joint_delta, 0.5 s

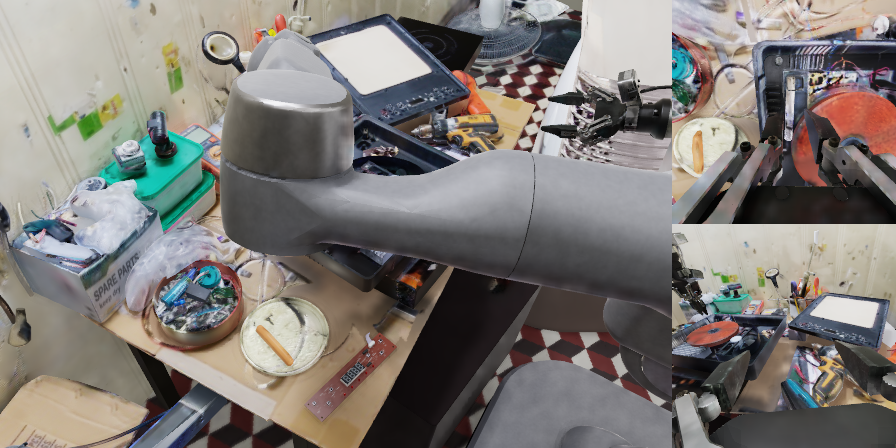R joints -141 60 55 126 33 26 -7, 272 -329 222, 96 20 -22, 21 -98 4, 88. L joints -33 -69 83 -76 -156 37 -48, 575 53 148, 14 -12 -98, -13 -99 10, 22. Camera 133 566 833, 37 -55 -74, -83 -56 0

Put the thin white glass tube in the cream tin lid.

L540492505535552505556499
